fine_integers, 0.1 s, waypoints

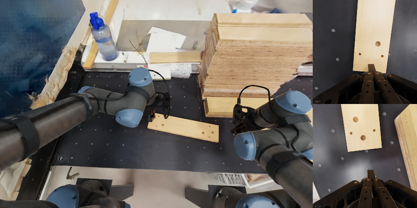R 314 -353 71, 3 12 -99, 96 -27 -1, 0. L 378 44 70, -2 -12 -99, -100 6 1, 0. Camera 78 4 742, 48 4 -87, 5 -100 -1
31375,-35327,7131,-24389,-18465,-1458,21,37849,4351,6976,20916,-22116,1110,0

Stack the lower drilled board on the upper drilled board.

31501,-33719,6531,-24209,-18892,-1182,0,38174,5968,6376,20741,-22478,967,2
